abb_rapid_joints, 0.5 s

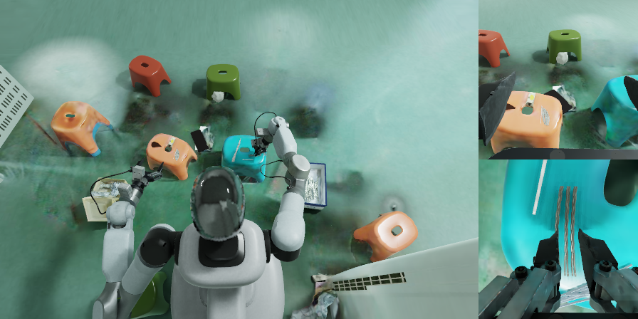R joints 7 73 -47 24 3 9 -72, 623 -173 241, -6 34 -94, 99 15 -1, 17. L joints 102 -57 -72 -134 -49 27 17, 418 337 577, 93 -25 -26, -25 -97 1, 92. Camera -157 -40 1678, 46 -2 -89, -2 -100 1
T_ROB_R: MoveAbsJ [7.2,73.3,-46.7,23.6,3.2,8.5,-72.4], vmax, fine, tool0;
T_ROB_R: g_MoveTo 16.9;
T_ROB_L: MoveAbsJ [102.3,-57.0,-72.3,-133.9,-48.5,27.5,17.4], vmax, fine, tool0;
T_ROB_L: g_MoveTo 92.2;

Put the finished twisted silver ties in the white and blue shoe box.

T_ROB_R: MoveAbsJ [9.1,69.5,-49.5,30.6,6.7,5.1,-72.8], vmax, fine, tool0;
T_ROB_R: g_MoveTo 10.5;
